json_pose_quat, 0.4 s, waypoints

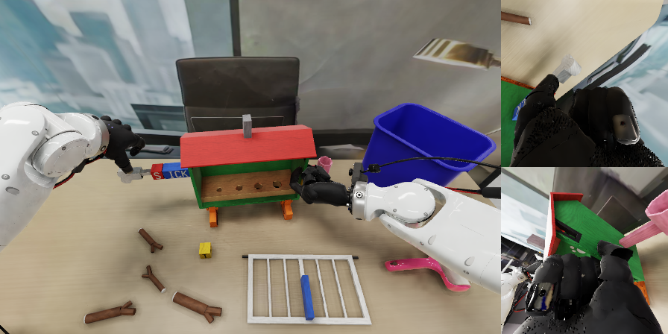R 587 -140 159, 96 11 -25, 12 -99 0, 5, tips -12 -145 197, -11 -153 191, -21 -125 110, -6 -125 109, 8 -117 98. L 579 304 199, 0 0 -100, 99 13 0, 43, tips -24 116 208, -10 170 203, -19 123 108, -9 124 94, 8 116 92. Camera 166 -8 612, 69 1 -72, 1 -100 0
{"right": {"position": [0.587, -0.140, 0.159], "rotation": [0.036, -0.790, -0.045, -0.610], "gripper": 0.005, "thumb": [-0.012, -0.145, 0.197], "index": [-0.011, -0.153, 0.191], "middle": [-0.021, -0.125, 0.110], "ring": [-0.006, -0.125, 0.109], "little": [0.008, -0.117, 0.098]}, "left": {"position": [0.579, 0.304, 0.199], "rotation": [0.000, 0.661, 0.750, -0.001], "gripper": 0.043, "thumb": [-0.024, 0.116, 0.208], "index": [-0.010, 0.170, 0.203], "middle": [-0.019, 0.123, 0.108], "ring": [-0.009, 0.124, 0.094], "little": [0.008, 0.116, 0.092]}}

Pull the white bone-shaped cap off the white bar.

{"right": {"rotation": [0.036, -0.791, -0.046, -0.609], "gripper": 0.000}, "left": {"position": [0.579, 0.303, 0.189], "rotation": [0.002, 0.663, 0.749, -0.002], "gripper": 0.046, "thumb": [-0.023, 0.116, 0.208], "index": [-0.010, 0.169, 0.202]}}
